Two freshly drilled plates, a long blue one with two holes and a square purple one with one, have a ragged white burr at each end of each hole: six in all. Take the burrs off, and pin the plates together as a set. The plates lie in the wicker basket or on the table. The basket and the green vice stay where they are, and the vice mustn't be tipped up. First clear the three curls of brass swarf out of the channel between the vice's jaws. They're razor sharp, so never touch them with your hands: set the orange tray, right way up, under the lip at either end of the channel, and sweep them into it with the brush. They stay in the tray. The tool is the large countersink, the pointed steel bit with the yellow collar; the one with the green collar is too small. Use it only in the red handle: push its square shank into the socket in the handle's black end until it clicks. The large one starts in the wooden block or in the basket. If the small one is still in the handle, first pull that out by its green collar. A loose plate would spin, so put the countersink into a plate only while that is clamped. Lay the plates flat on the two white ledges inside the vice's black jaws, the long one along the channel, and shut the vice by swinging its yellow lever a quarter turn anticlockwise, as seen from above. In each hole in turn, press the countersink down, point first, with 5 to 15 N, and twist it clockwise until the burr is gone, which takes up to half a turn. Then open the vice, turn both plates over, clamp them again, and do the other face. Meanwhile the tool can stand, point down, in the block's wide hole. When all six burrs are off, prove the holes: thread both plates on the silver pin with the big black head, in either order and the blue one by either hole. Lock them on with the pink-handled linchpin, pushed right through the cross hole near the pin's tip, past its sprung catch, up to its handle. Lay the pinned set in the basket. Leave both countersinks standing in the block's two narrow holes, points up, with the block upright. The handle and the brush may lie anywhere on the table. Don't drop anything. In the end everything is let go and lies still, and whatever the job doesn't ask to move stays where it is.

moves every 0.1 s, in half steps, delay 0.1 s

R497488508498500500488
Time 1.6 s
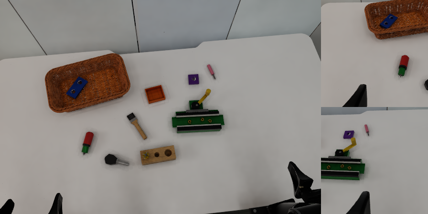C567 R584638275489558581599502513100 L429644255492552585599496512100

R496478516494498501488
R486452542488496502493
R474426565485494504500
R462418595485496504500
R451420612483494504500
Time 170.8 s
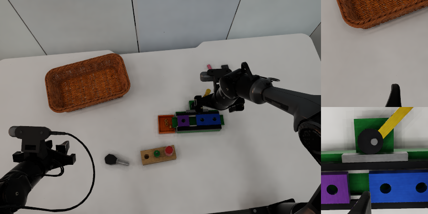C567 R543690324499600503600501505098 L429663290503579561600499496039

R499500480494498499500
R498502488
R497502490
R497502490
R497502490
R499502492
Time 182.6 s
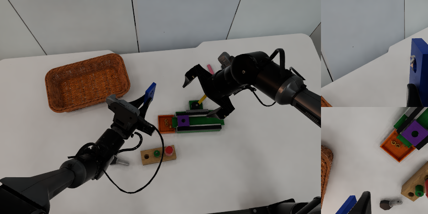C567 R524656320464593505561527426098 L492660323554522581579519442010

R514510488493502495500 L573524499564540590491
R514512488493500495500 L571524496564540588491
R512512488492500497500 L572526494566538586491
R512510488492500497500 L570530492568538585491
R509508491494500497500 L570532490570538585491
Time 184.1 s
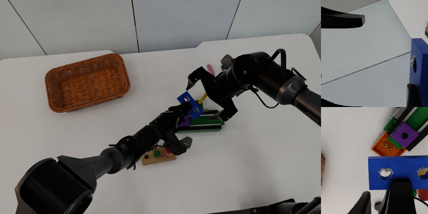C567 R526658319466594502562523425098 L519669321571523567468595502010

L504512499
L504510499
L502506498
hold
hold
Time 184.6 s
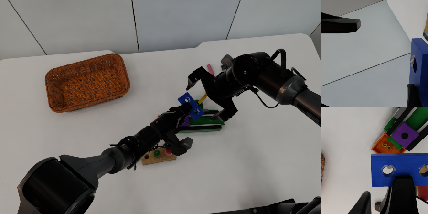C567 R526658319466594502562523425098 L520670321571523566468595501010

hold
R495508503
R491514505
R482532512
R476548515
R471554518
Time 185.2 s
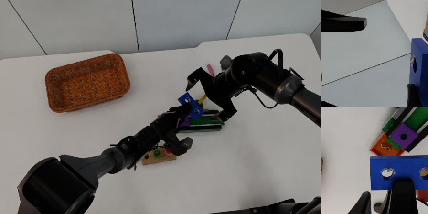C567 R526660319467595500562522424098 L520670321571523566468595501010

R470554514
R471548508
R475546504
R480534501
R484524502
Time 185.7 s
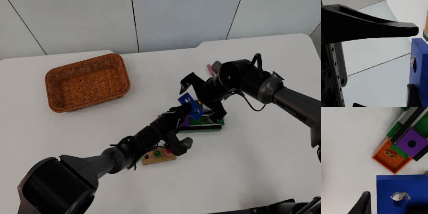C567 R522670321468595501562522425098 L520670321571523566468595501010

R488514500
R490510501
R492508501
R492508501
R492506501
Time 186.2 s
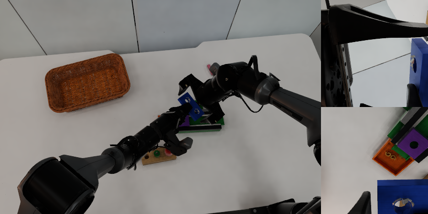C567 R522671321468595501562522425098 L520670321571523566468595501010

R492506501
R494506499500500500460
R496504499500500500460
R498502500500500500460
R498502500500500500460
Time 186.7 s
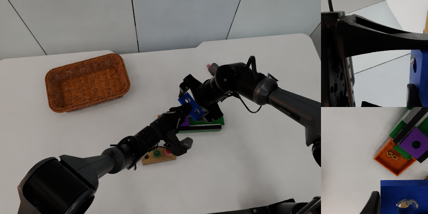C567 R521672321467594501562522425084 L520670321571523566468595501010

R498502500500500500460
R498502500500500500460
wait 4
L500498500500500498520
L500498500500500498520
L500498500500500500515
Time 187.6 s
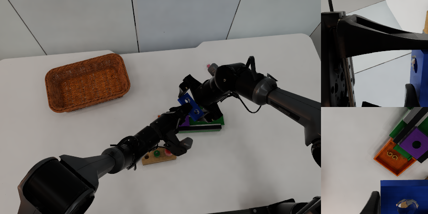C567 R520673321468595501562522425084 L520670321571524566468595501027

R504494503
R504492503
R504492503
R504494503
R504494503 L495498495
R502494500 L489496492
R502494500 L469494475
R502496500 L453494461
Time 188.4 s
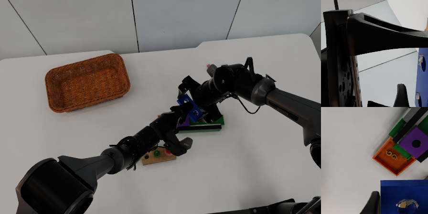C567 R520672321467595501562522425084 L519669320571523566468595501028

L436492464494494499500
L429490475488488496500
R510516503505492493490 L400488508471468488500
R519530507510484487490 L371488536456452481500
R543564512522458473490 L339494547441434473500
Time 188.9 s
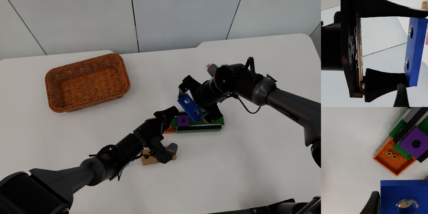C567 R521673321468595501563522426084 L505665316566526570472596491028

R562594519532436460490 L318502542432424466500
R572612521535416455490 L309510519429416457500
R572614517535406453490 L308512498429412449500
R561598511530404458490 L314516471432410442500
R551586508526406463490 L323518452435410436500
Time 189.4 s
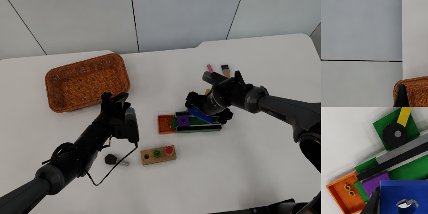C567 R534690322490599510593513466084 L470661323533545583515585449028

R532560505518430474490 L341520428439408432500
R518540505511452483490 L355522412442408429500
R506522503505474493490 L380524396446408425500
R501512504503486496490 L398526384449408422500
R500510502502492498490 L426526382454414425500
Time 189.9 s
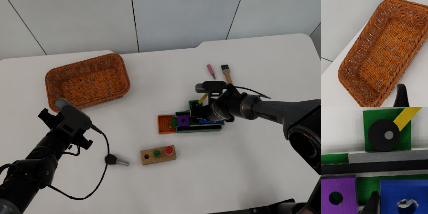C567 R539699323498599517600501503084 L439660309507565576580541457028

R500510500500494498490 L444526383458420429500
R500510500 L468524413469444449500
R500510500 L487520439479464467500
R500508500 L499516467486482482500
R500504502 L501514480491492491500
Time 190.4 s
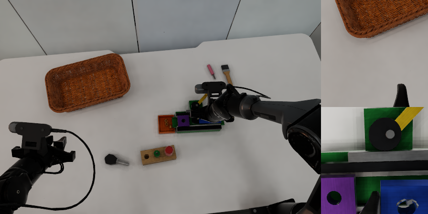C567 R540700323498599517600501505084 L429661293502577564600502494028

L502514486493498495500
L502512488494500497500
L504512488
L503514490
L503512492
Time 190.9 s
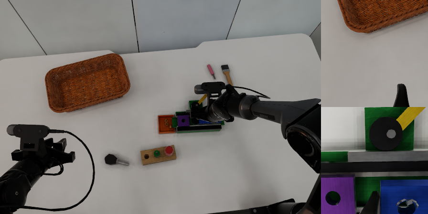C567 R540700323498599517600500506084 L429662291503578563600499497028

L501506494
L500504498
hold
hold
hold
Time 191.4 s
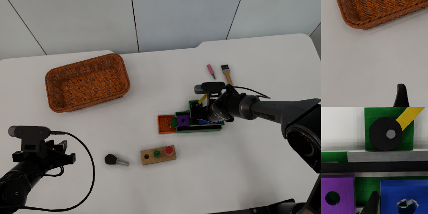C567 R540700323499599517600500506084 L429663291503579561600499496028

R500504500
R500508500
R500514500498500500490
R500520498
R500520500498500498490
R498516502
R498508502
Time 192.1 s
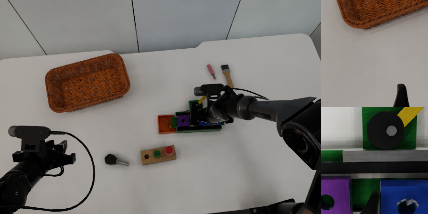C567 R540703322499599515600500507084 L430663291503579561600499496028

R498504500
R496500497
R495500495
R497500495
R497500495
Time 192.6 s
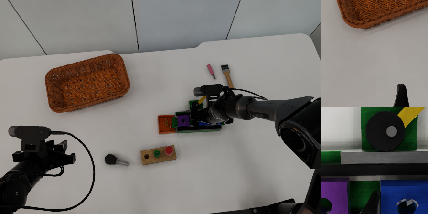C567 R540704323500599516600499507084 L430663290503579561600499496028

R499502496496500501490
R499502494492502501490
R499504496484502500490
R501506496478502497490
R503506496474502496490
